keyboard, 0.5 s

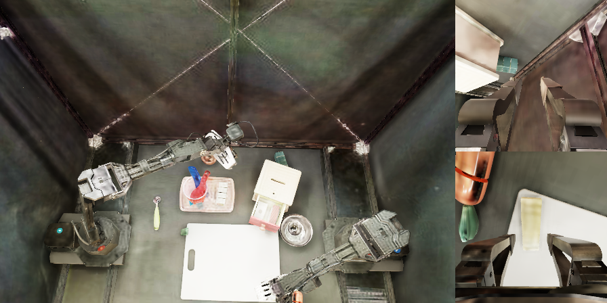R 182 1210 61, 1 100 2, -96 1 -29, 41. L 38 1079 527, 53 79 32, -52 0 85, 20. Camera 1253, 1 90 44, 100 -2 0

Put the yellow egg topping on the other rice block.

R> f12 w3 z7
